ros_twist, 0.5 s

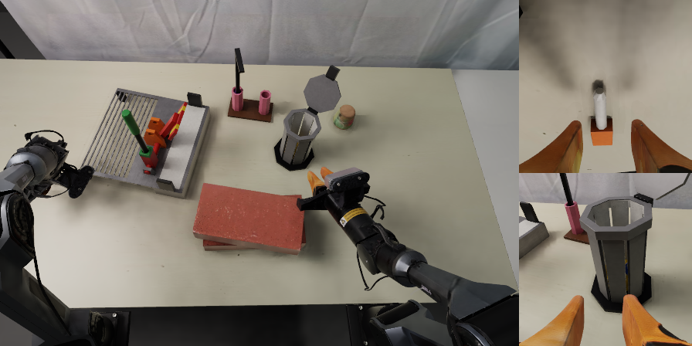R 312 -176 144, 86 32 -40, 29 -95 -14, 30. L 353 473 39, 16 48 -87, -95 33 1, 38. Camera 0 1 847, 41 -6 -91, -3 -100 5

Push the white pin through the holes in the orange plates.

right_twist: {linear: {x: 0.000, y: 0.000, z: 0.000}, angular: {x: 0.00, y: 0.00, z: 0.00}}
right_gripper: {position: 0.030}
left_twist: {linear: {x: 0.005, y: 0.012, z: -0.025}, angular: {x: 0.00, y: 0.00, z: 0.00}}
left_gripper: {position: 0.038}
